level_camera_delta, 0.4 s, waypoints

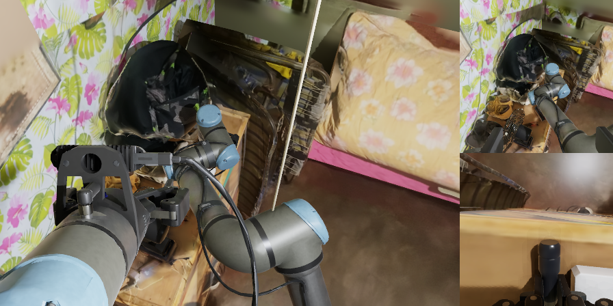R -63 1296 753, 1 100 4, -23 4 -97, 16. L -126 498 253, 0 70 71, 100 0 0, 87. Camera 1313, 0 85 52, 100 0 0

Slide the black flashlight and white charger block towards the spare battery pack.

R497497495500500500484 L500500500500500500500
